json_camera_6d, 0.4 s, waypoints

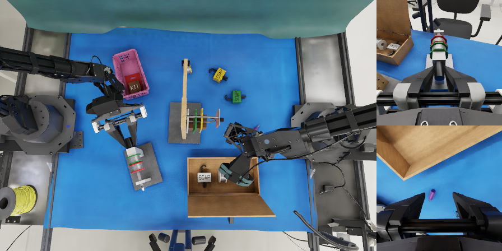R 187 47 719, 9 1 100, -89 -45 9, 54. L -174 51 658, 29 94 19, -95 30 -6, 18. Camera 771, 1 -19 -98
{"right": {"position": [0.187, 0.047, 0.719], "rotation": [-0.453, 0.891, 0.032, -0.887, -0.454, 0.086], "gripper": 0.054}, "left": {"position": [-0.174, 0.051, 0.658], "rotation": [0.111, 0.161, -0.981, -0.951, 0.304, -0.058], "gripper": 0.018}}

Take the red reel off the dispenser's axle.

{"right": {"position": [0.058, 0.087, 0.654], "rotation": [-0.040, 0.995, -0.089, -0.989, -0.051, -0.136], "gripper": 0.054}, "left": {"position": [-0.174, 0.051, 0.658], "rotation": [0.111, 0.160, -0.981, -0.951, 0.305, -0.058], "gripper": 0.014}}
